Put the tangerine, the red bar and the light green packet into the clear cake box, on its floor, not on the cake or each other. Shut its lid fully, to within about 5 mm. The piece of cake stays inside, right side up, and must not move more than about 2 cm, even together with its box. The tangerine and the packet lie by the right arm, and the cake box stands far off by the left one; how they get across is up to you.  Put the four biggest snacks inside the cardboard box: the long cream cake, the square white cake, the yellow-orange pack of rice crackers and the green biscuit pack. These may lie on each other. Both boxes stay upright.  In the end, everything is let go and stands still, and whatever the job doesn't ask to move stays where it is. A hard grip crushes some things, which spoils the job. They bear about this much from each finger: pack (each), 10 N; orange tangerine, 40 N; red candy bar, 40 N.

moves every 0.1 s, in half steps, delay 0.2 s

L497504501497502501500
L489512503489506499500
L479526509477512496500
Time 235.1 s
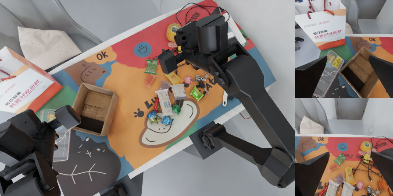C577 R525621324461565565585499552086 L425624265461567563585500552086

L469542510467516493500
L460552510465522489500
L453560506463526484500
L451568502462530478500
L452572496465532473500
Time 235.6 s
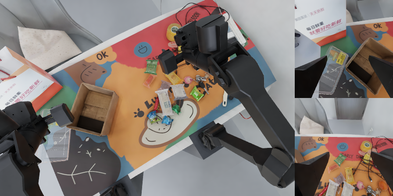C577 R525621324461565565585499552086 L416635267477585548593505537086

L452574491471532470500
L455572486479530468500
L459568484484526468500
L466560483490522469500
L475548484494518474500
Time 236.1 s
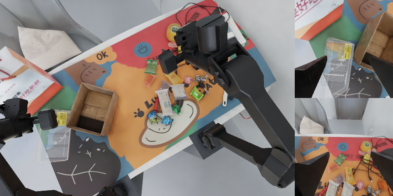C577 R525621324461565565585499552086 L405653264512595528598484512086

L483536486498512478500
L489522491500506488500
L495508497
hold
hold
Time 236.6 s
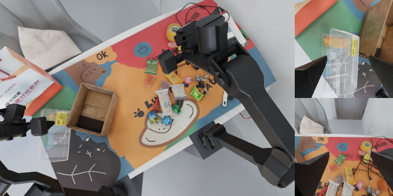C577 R525621324461565565585499552086 L401661261529592524595469504086

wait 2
R494516494493500501500
R481558478475502500500
R467610454454506497500
R464650425436510491500
R475668398427516482500
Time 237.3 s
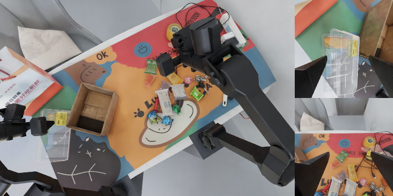C577 R521632319463575555586506550086 L401661261529592525595469504086

R493664379428520473500
R510644372435522465500
R526616381447522463500
R532582406461518467500
R525546443478512478500
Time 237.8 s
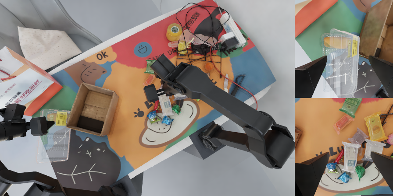C577 R521669290490599508595507529086 L401661261529592525595469504086

R510518478492504491500
R500502496
hold
hold
hold
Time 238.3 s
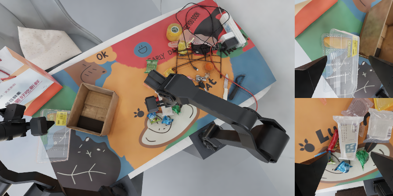C577 R524674283501600499597500524086 L401661261529592525595469504086

hold
R500506500500500500495
R500514500500500500495
R500520500500500500495
R500520500500498500495
R500520500500498500495
R500522500500500500495
R499526502500502500495
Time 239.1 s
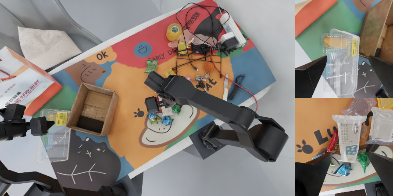C577 R524678283500600500597500525073 L401661261529592525595469504086

R500526500500500500495
R501526498498500499495
R500526500498500499495
R502518501500500500495
R500506500500500500495
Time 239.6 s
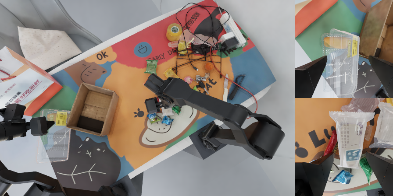C577 R524684283501600499597500525057 L401661261529592525595469504086

R501500498500500500495
R500500500500500500495
R500502500500500500495
R500502500500500500495
R503500499498500499495
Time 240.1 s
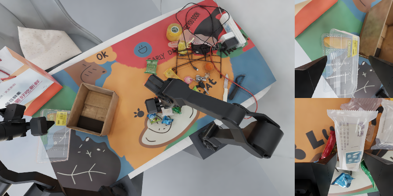C577 R524685283500600499597500525046 L401661261529592525595469504086

R503500499500500500495
R500500500500500500495
R500500500500500500495
R499500502500500500495
R500500500500500500495
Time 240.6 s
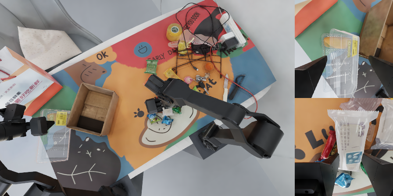C577 R524685283500600499597500525040 L401661261529592525595469504086

R500500500500500500495
R500490500500500500495
R500482500500500500495
R500476500500500500508
R500476500
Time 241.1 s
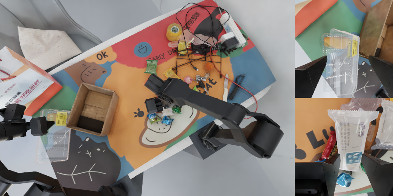C577 R524684283500600499597500525037 L401661261529592525595469504086

R500478500
R500478500
R500478500
R500476500
R500476500
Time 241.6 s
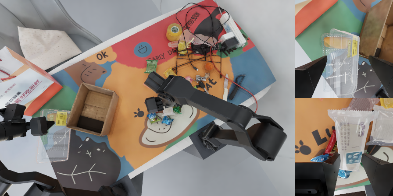C577 R524678283501600499597500525038 L401661261529592525595469504086

R499476502
R499486502
R500496500
hold
hold
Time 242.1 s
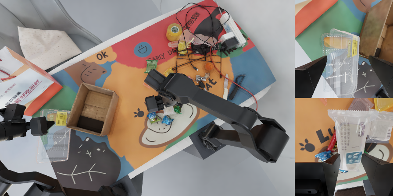C577 R524674283501600499597500525038 L401661261529592525595469504086

R495496502
R480490507503492502500
R460480514504484505500
R439470518505476507500
R422460520507470508500
R407454519508464509500
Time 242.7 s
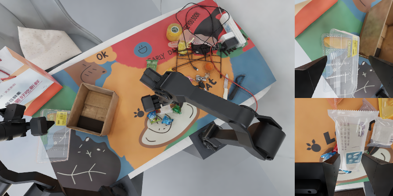C577 R517670285497600501594502534038 L401661261529592525595469504086

R394452516512460511500
R385450509512456511500
R379450503512454511500
R377450495514454512500
R378454484513454514500
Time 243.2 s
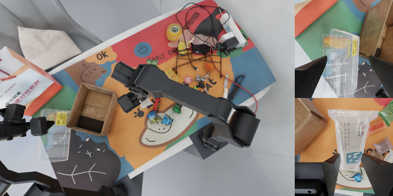C577 R490659289487599507576506565038 L401661261529592525595469504086

R383458475513454514500
R391464469514456512500
R401466465514458512500
R413470463512462511500
R428476461511468509500
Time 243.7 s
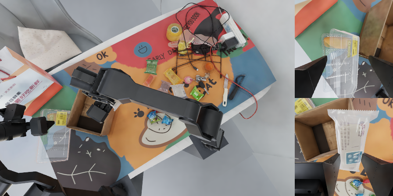C577 R461650282472596509544505590038 L401661261529592525595469504086

R443482468509474508500
R460488473506480506500
R477494487503490504500
R491498495
hold
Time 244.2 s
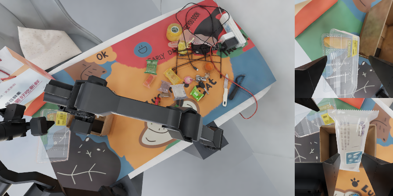C577 R448646276465593508524500597038 L401661261529592525595469504086

hold
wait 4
R500510496499500497500
R498520492498500495500
R497524489498498495500
R498524487497498494500
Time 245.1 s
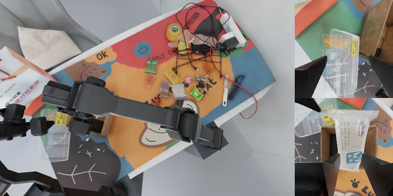C577 R448648275466594508524501597038 L401661261529592525595469504086

R499524490498500492500
R497524489499500493500
R497522489498500495500
R499522490498500495500
R499524490497500494500
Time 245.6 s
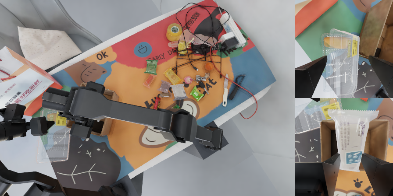C577 R447654272471596506524501597038 L401661261529592525595469504086

R499524490497500494500
R498526492498500495500
R498524495500500496500
R499524497498500495500
R499524497
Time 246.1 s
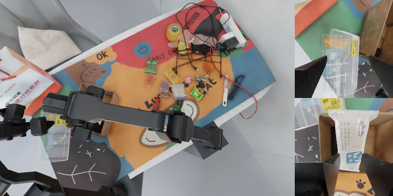C577 R447660270476597504524501597038 L401661261529592525595469504086

R500524500498500495500
R500526500498500495500
R500524500498500495500
R500526500
R500526500500500496500
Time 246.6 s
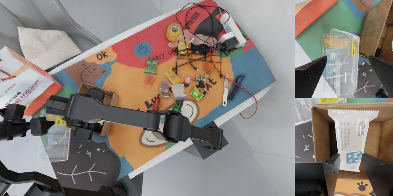C577 R447667270481598504524501597038 L401661261529592525595469504086

R500526500498500495500
R500524500498500495500
R500526500498500495500
R500526500498500495500
R500524500500500496500
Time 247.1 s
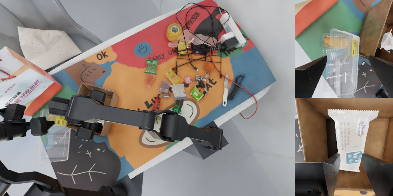C577 R447673270485599503524501597038 L401661261529592525595469504086

R500514500
R500514500499500497500
R498516499499500497500
R500516500
R500508500499500497514
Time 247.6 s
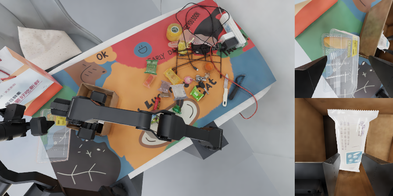C577 R447678270488599502524501597038 L401661261529592525595469504086

R502504501499500497509
R500498500500500500509
hold
R500500500500500500505
hold
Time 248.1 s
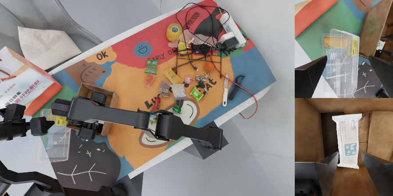C577 R447679270489599502524501597055 L401661261529592525595469504086

R500488500
R503480499501500503500
R504476500
R504478500501500503500
R502476497500498504509
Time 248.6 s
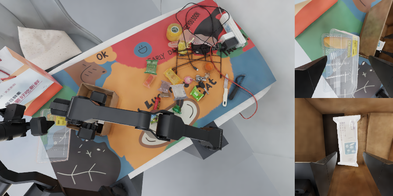C577 R447676270488599502524501597054 L401661261529592525595469504086

R503474499502500505509
R503486499501500503506
hold
hold
hold
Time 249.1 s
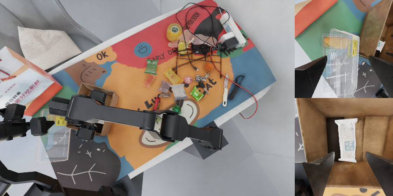C577 R448671270485599503524501597064 L401661261529592525595469504086

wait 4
R508490507
R525468521503502504500
R547442538504506509500
R561432546505508512500
R561440539505506512500
R544462525502504508500
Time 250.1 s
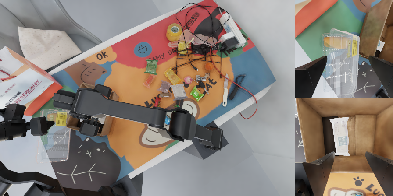C577 R456662276480598505528501596064 L401661261529592525595469504086

R520482509
R504496500
hold
hold
hold
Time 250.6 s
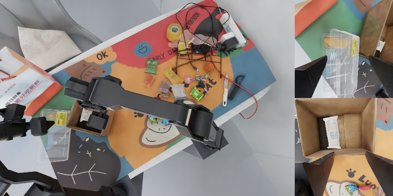C577 R462657279477597507530500595064 L401661261529592525595469504086

hold
R507500508500502500500
R525504528499512497500
R556510552497524494500
R586516571495534493500
R612522582493544492500
R634528580492550491500
R650532571490554490500
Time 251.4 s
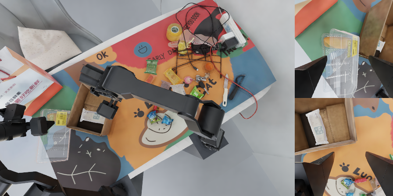C577 R478660292483598508550502587064 L401661261529592525595469504086

R662538555490558490500
R664540535490558490500
R660542517489558491500
R646542497489552491500
R625538486490548494500
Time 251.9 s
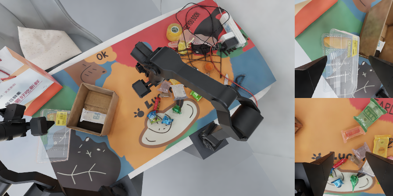C577 R518668304495600504586502552064 L401661261529592525595469504086

R602534477491540495500
R574524480495530497500
R541514484497518498500
R515506494498506499500
hold
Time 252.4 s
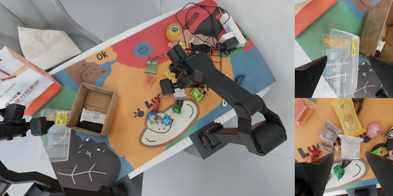C577 R540675300500600499597500523064 L401661261529592525595469504086

hold
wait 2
R500508500
R500518500
R500524500
R500522500
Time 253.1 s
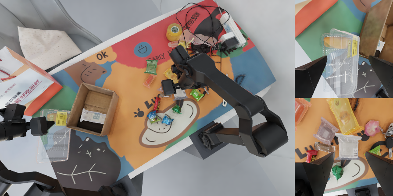C577 R541676300500600499597500522064 L401661261529592525595469504086

R500522500
R500524500
R500524500
R500524500
R500522500
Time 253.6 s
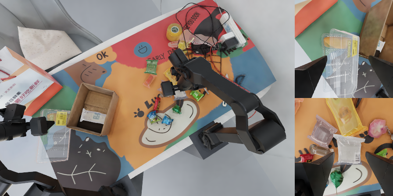C577 R541682300500600499597500522064 L401661261529592525595469504086

R500522500
R500514500500500500495
R500504500500500500495
R500500500500500500495
R500500500500500500495
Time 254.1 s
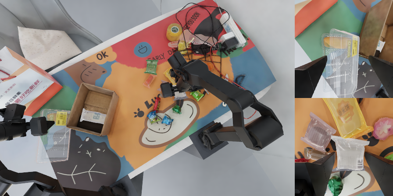C577 R541686300500600499597500522057 L401661261529592525595469504086

R501500498500500500495
R500500500500500500495
R500500500500500500495
R500500500500500500495
R500500500500500500495
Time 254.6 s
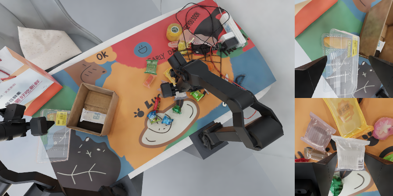C577 R541686300500600499597500522048 L401661261529592525595469504086

R500500500500500500495
R500500500500500500495
R500500500500500500495
R500492500500500500495
R500482500500500500495
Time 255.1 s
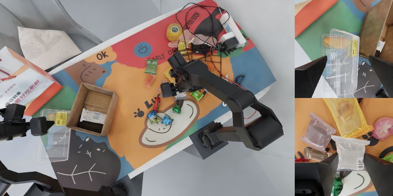C577 R541686300500600499597500522044 L401661261529592525595469504086

R500476500500500500508
R500476500
R500478500
R500478500
R501478498
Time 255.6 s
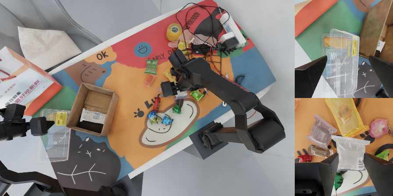C577 R541681300500600499597500522044 L401661261529592525595469504086

R500476500
R500476500
R500476500
R501488498
R501496498
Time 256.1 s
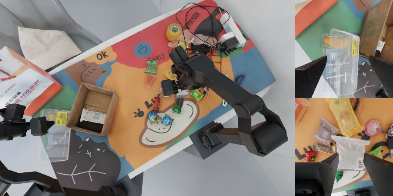C577 R541675300500600499597500522044 L401661261529592525595469504086

hold
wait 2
R494498503
R478490511502494501500
R456480521505488503500
R432470531509482505500
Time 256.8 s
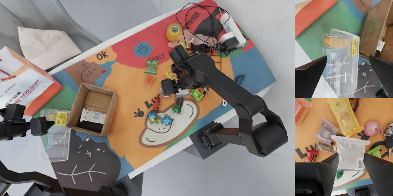C577 R539674301500600499597500524044 L401661261529592525595469504086

R410464534509476508500
R389458529511472509500
R371454521513468510500
R356452511514466512500
R346450496513464514500
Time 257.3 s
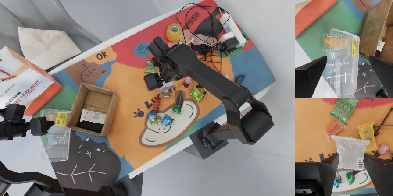C577 R515665308493599507590503544044 L401661261529592525595469504086

R340452479513464514500
R338454461513464514500
R343458444510464515500
R355462432509466517500
R370466422507468516500
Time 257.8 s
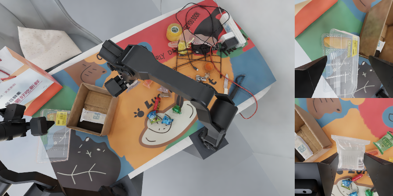C577 R475655301477596513571507571044 L401661261529592525595469504086

R388472418507470513500
R406476422505474512500
R428482432504478509500
R450488446502484508500
R470494467502492505500
